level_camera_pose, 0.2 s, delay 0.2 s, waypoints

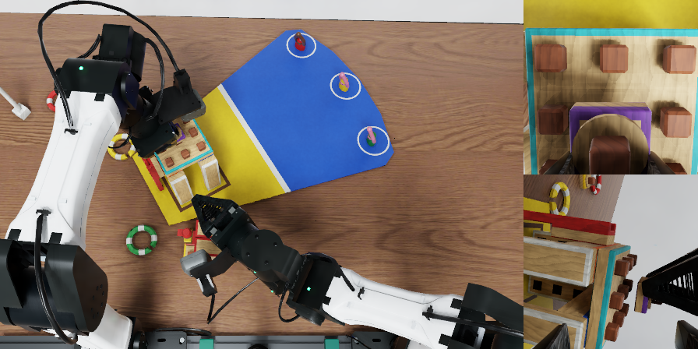R -75 717 214, -70 27 65, -27 -96 10, 49. L -145 708 340, 23 96 17, 51 3 -86, 30. Camera 893, 3 93 36, 100 -3 0
R481679303430527565473404510049 L464677335523596517551503414030

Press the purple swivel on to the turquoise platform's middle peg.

R481679303429527565473404510049 L464677335524596516550502413000
